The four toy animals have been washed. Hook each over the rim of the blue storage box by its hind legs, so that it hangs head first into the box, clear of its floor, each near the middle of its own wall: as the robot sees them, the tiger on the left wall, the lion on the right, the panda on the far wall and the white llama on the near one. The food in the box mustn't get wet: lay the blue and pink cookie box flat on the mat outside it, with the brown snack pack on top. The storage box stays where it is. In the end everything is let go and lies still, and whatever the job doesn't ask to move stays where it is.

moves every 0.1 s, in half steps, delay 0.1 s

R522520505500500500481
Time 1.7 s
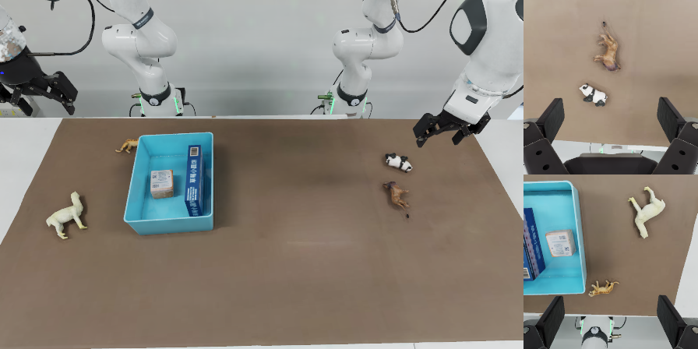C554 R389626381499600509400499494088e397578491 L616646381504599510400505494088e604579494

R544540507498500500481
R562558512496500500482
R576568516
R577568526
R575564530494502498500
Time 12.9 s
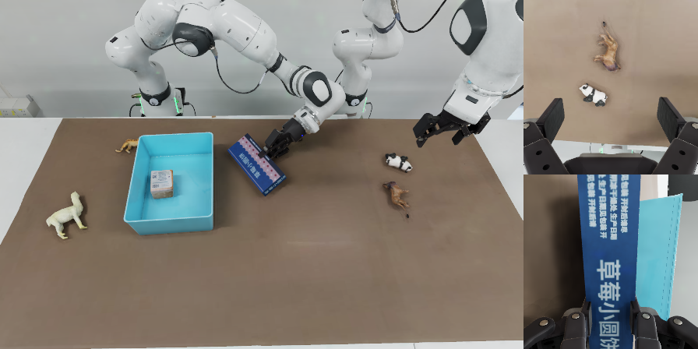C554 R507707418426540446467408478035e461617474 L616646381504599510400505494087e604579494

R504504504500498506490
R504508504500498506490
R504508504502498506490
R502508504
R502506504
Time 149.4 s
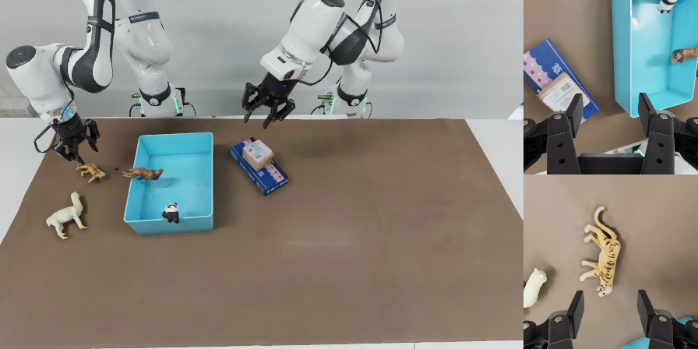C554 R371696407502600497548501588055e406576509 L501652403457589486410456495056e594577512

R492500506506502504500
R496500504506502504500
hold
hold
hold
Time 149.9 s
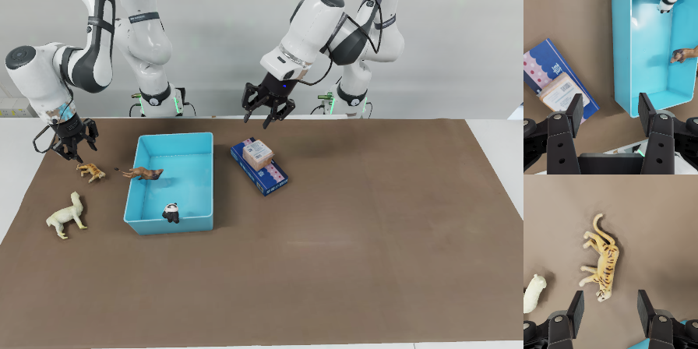C554 R370695408500600500548500588055e407576509 L501652403457589486410456495056e594577512

hold
hold
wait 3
R520514481500498498500
R541524461
R543526457500496498500
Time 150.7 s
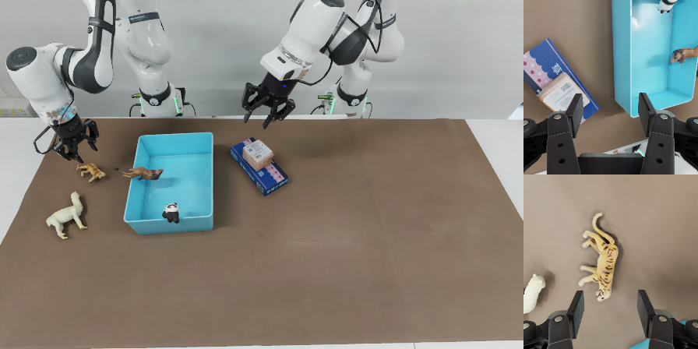C554 R371696408500600501548500588055e406576507 L501652403457589486410456495056e594577512

R535550461
R521566471
R512568480
R508566486
R506558492
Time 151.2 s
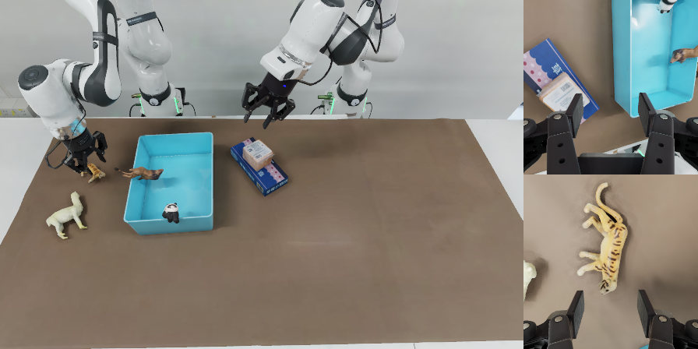C554 R376704402501600502547498588055e402576499 L501652403457589486410456495056e594577512

R504548496
R504540500
R504530502
R504524504
R502522506
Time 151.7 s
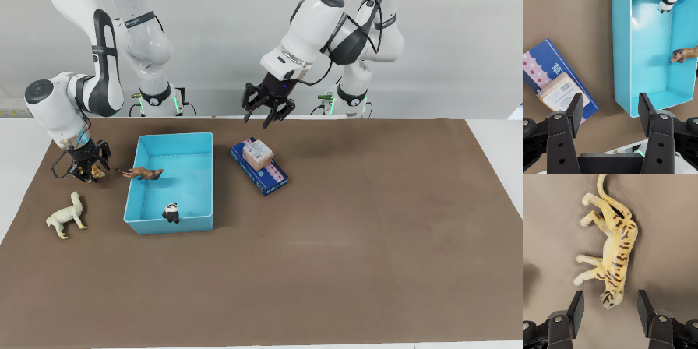C554 R376712401502600502547497588055e398577493 L501652403457589486410456495056e594577512

R502524506
R502526506
R502526506
R502522506
R502516506
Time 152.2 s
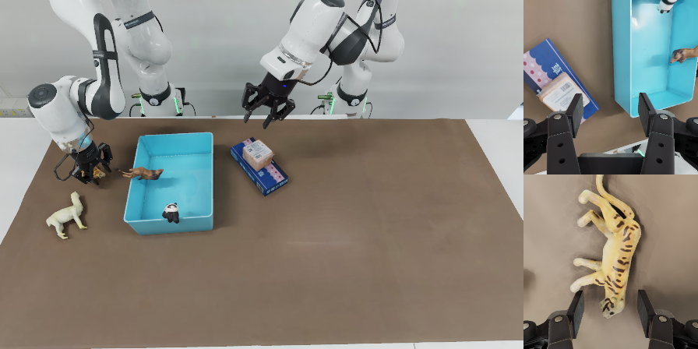C554 R376715401501600502547498588055e396577491 L501652403457589486410456495056e594577512

R502510506
R502506506
R500504506496498504460
R502504506496498504460
R502502506498500502460
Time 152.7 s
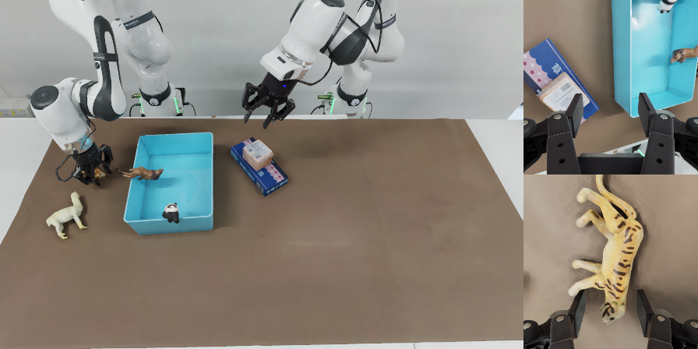C554 R376717401501600501547499588045e396578490 L501652403457589486410456495056e594577512

R502498504498500502464
R502496502500500500476
R502496504500500500476
R502496504500500500476
R502496502
R502496502
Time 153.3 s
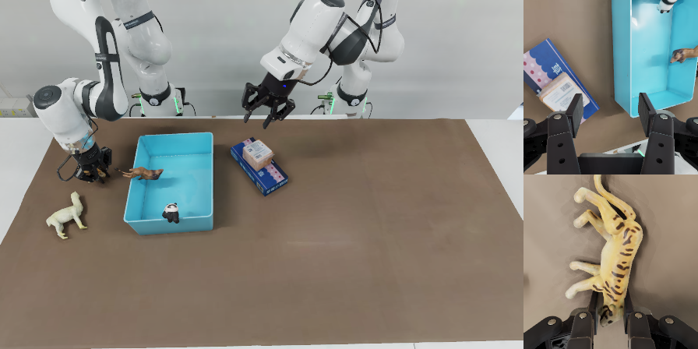C554 R376717402500600500546499589025e396578491 L501652403457589486410456495056e594577512

R500496502
R498496500
R496496500
hold
hold
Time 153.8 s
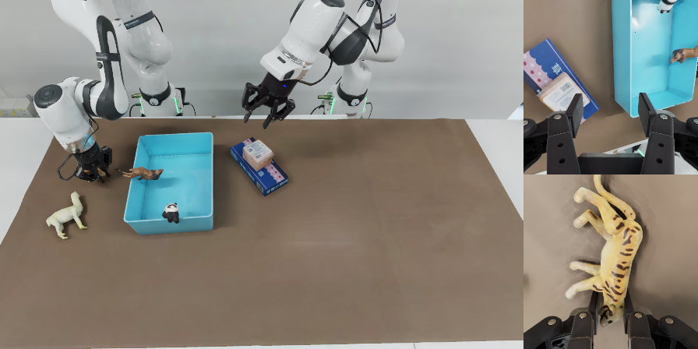C554 R376717402500600500547500589025e396577491 L501652403457589486410456495056e594577512

hold
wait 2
R504470500502496496490
R506440500502492494490
R506412496504488490490
R506422492502490492490
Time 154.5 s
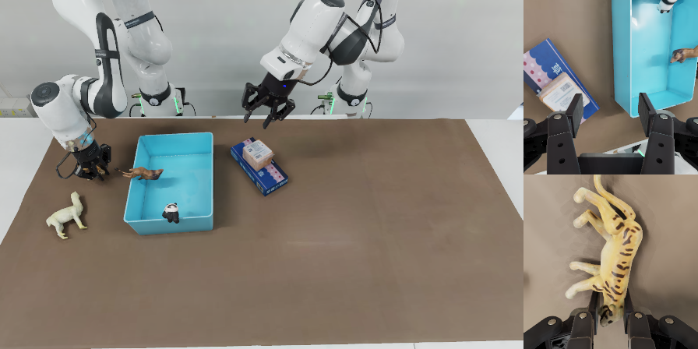C554 R376714403501600502545498589025e398577493 L501652403457589486410456495056e594577512

R512418490502484488490
R520418491504480482490
R526412491507474476490
R528406487505472474490
R530404485505472472490
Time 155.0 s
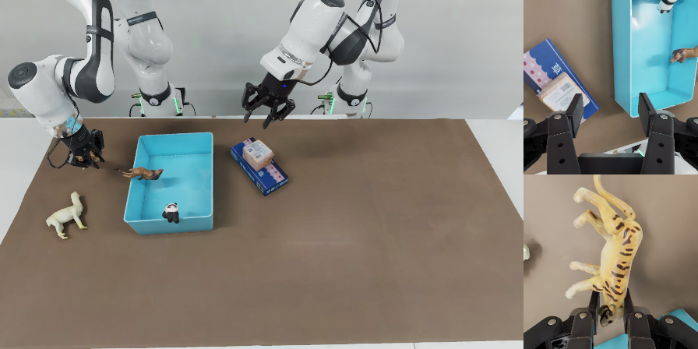C554 R379698403508599506535491593025e402576501 L501652403457589486410456495056e594577512

R532406483505472472490
R544412481503472472490
R555418479503472470490
R563424480503472470490
R573440478501472470490
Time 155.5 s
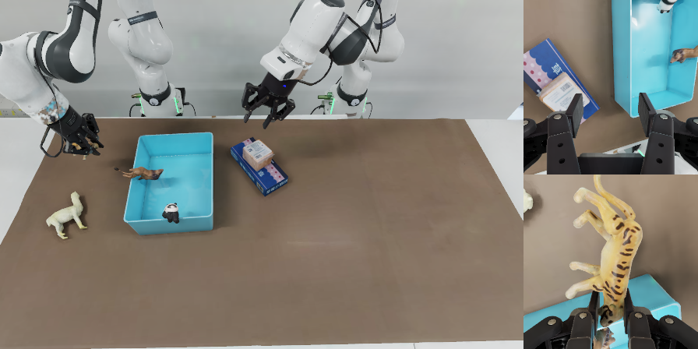C554 R387680403522597512517484597025e403576504 L501652403457589486410456495056e594577512

R581454476501472470490
R587466476501472470490
R561480478485436470490
R533494477469400467490
R511502476457374467490
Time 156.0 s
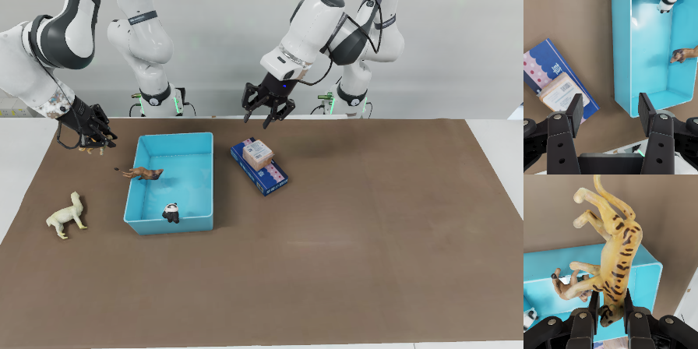C554 R401671402532593517489486598025e403576504 L501652403457589486410456495056e594577512

R503506478455368467490
R501506478467402473490
R501504478465398473490
R501504478459386473490
R501504480453368471490
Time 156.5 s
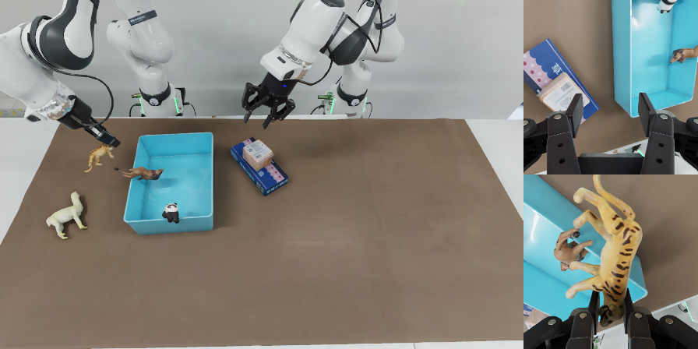C554 R401671402534592517425516564025e402576503 L501652403457589486410456495056e594577512

R499504480451366471490
R499506480465400477490
R497506480463398477490
R495506480459386477490
R495508478451370473490 L470494493510500510500
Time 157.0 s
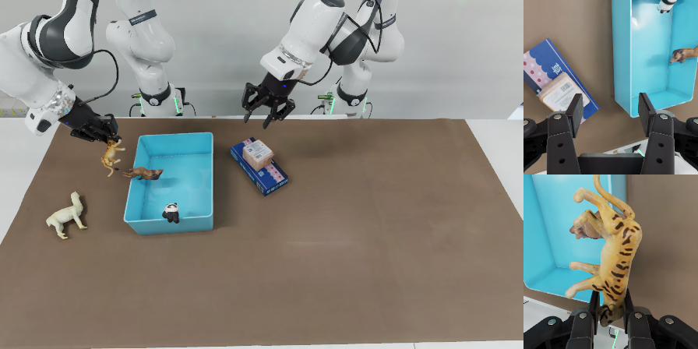C554 R402671402536592517408538490025e401576503 L501652403457589486410456495056e594577512

R493508478449362473490 L440488487519498520500
R493508478462400481490 L444490485518500518500
R493510478462398481490 L427488472521500521500
R493510478457388479490 L411488466527500525500
R491510478466412483490 L421492468521502521500
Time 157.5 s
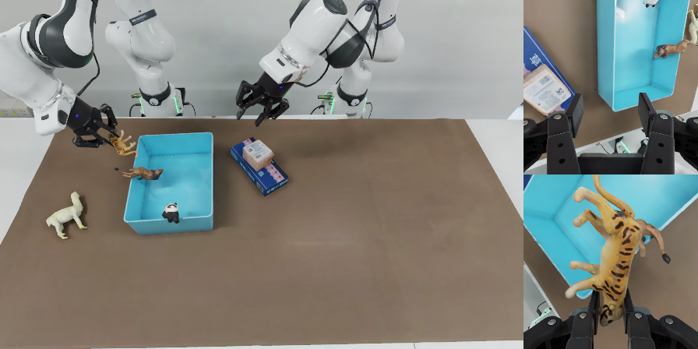C554 R403671402537591518449535422025e401576503 L495650403448585492416447489056e593577508

R489510478462404483490 L413494464525502521500
R489512478456392481490 L403492466529502525500
R491512480466414485490 L419494472524502519500
R521512479478440483490 L421498470524502519500
R551512475491462480490 L421500472524500519500
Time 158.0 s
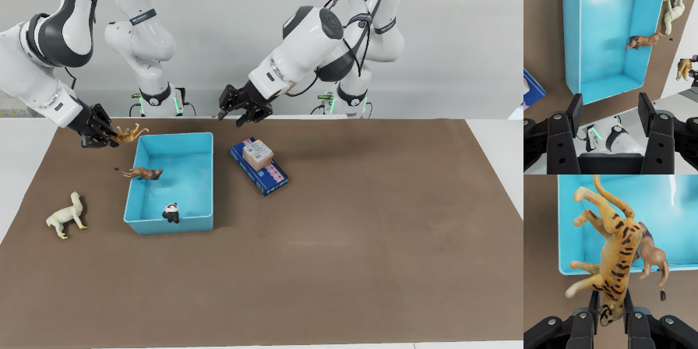C554 R403670402537591518508516402025e400576503 L483648400437577503423438481056e590580497

R579510474497468476490 L417498476526500519500
R593510470499472472490 L412512480524500517500
R597510468501474470490 L412524484524500515500
R597508468501474468490 L412534488524500513500
R595508468499474466490 L432530488518500508500
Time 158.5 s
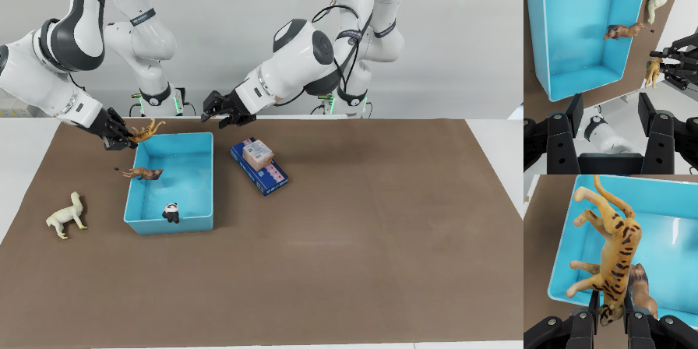C554 R418671401545587521529509405025e400576501 L471648399429569512430433475056e587583487

R595506466499476466490 L450520485512498504500
R591506468499478468490 L468512485508498502500
R567506470501482476490 L476506485506496500500
R559506471499486478490 L480506490506496500500
R551506471499488480490 L480508490506496500500
